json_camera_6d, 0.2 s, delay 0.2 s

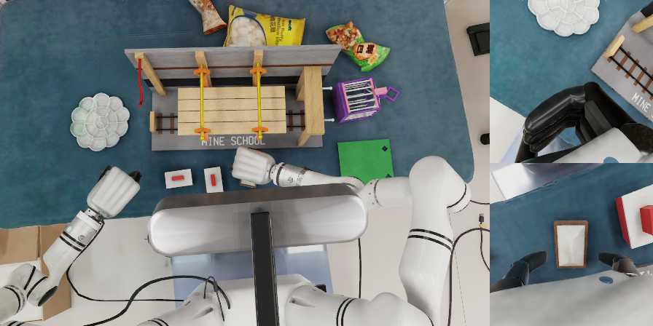R 15 22 1084, 0 15 99, -98 -22 3, 67, tips -1 88 132, -12 146 148, -18 70 92, -34 75 80, -51 77 69. L -299 41 986, -2 -21 98, 76 -64 -13, 23, tips -2 98 117, 17 121 145, 20 69 88, 37 74 78, 53 78 69. Camera 1127, 0 -15 -99
{"right": {"position": [0.015, 0.022, 1.084], "rotation": [-0.218, 0.964, -0.149, -0.976, -0.216, 0.029], "gripper": 0.067, "thumb": [-0.001, 0.088, 0.132], "index": [-0.012, 0.146, 0.148], "middle": [-0.018, 0.070, 0.092], "ring": [-0.034, 0.075, 0.080], "little": [-0.051, 0.077, 0.069]}, "left": {"position": [-0.299, 0.041, 0.986], "rotation": [-0.655, -0.736, -0.174, 0.756, -0.643, -0.127], "gripper": 0.023, "thumb": [-0.002, 0.098, 0.117], "index": [0.017, 0.121, 0.145], "middle": [0.020, 0.069, 0.088], "ring": [0.037, 0.074, 0.078], "little": [0.053, 0.078, 0.069]}}

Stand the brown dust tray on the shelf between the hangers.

{"right": {"position": [0.014, 0.025, 1.096], "rotation": [-0.209, 0.967, -0.143, -0.978, -0.206, 0.031], "gripper": 0.074, "thumb": [-0.001, 0.088, 0.131], "index": [-0.012, 0.146, 0.148], "middle": [-0.018, 0.070, 0.092], "ring": [-0.034, 0.075, 0.080], "little": [-0.051, 0.077, 0.069]}, "left": {"position": [-0.300, 0.041, 0.986], "rotation": [-0.655, -0.735, -0.176, 0.756, -0.643, -0.124], "gripper": 0.030, "thumb": [-0.002, 0.099, 0.116], "index": [0.017, 0.121, 0.145], "middle": [0.020, 0.069, 0.088], "ring": [0.037, 0.074, 0.078], "little": [0.053, 0.078, 0.069]}}
